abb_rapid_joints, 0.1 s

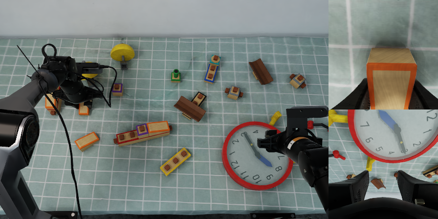R joints 3 55 -30 -7 37 7, 234 -297 138, 52 -3 -85, -2 100 -4, 47. L joints -7 116 -74 -4 52 -3, 373 257 20, 0 0 -100, -1 -100 0, 31. Camera -7 -3 852, 40 0 -92, 1 -100 0
T_ROB_R: MoveAbsJ [3.2,55.4,-30.1,-7.0,37.4,7.4], vmax, fine, tool0;
T_ROB_R: g_MoveTo 46.8;
T_ROB_L: MoveAbsJ [-7.1,115.7,-74.1,-3.9,52.5,-3.4], vmax, fine, tool0;
T_ROB_L: g_MoveTo 31.0;

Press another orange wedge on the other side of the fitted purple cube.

T_ROB_R: MoveAbsJ [3.3,54.5,-30.6,-7.8,37.4,7.9], vmax, fine, tool0;
T_ROB_R: g_MoveTo 47.8;
T_ROB_L: MoveAbsJ [-7.2,114.9,-74.8,-3.8,53.9,-3.5], vmax, fine, tool0;
T_ROB_L: g_MoveTo 0.0;
